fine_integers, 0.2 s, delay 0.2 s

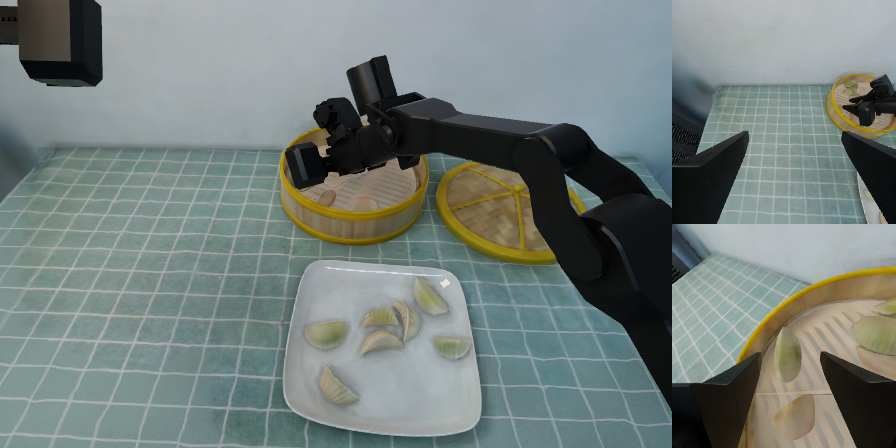R 560 67 72, 44 63 -64, 64 -72 -26, 55. L 353 295 336, 75 0 -66, -1 -100 -1, 86. Camera 8 39 495, 71 -2 -71, -1 -100 2
56024,6684,7232,-23432,-7387,-9119,5459,35334,29527,33644,-28579,194,-13021,8551

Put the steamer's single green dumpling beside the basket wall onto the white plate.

56423,7443,4736,-23581,-7605,-9133,5443,35336,29539,33650,-28580,191,-13025,8551
